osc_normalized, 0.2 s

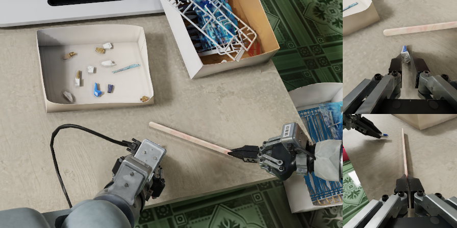R 416 -174 14, 35 79 -50, 91 -41 0, 3. L 414 -15 15, 69 -46 -56, -55 -83 1, 14. Camera 3 199 855, 50 -26 -83, -13 -97 22

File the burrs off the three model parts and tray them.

[0.000, 0.000, 0.000, 0.000, 0.000, 0.000, 1.00, 0.038, -0.069, -0.001, 0.011, -0.005, 0.017, 1.00]
